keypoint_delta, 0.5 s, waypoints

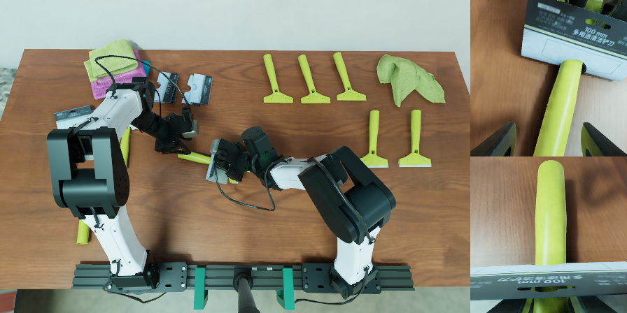R -47 772 260, -79 58 20, 25 1 97, 23. L -132 725 297, 58 80 -11, 2 -15 -99, 44. Camera 794, 1 94 34, 100 -1 0

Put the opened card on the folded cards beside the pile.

R502501499509504521498504478 L511475403522494647428503585
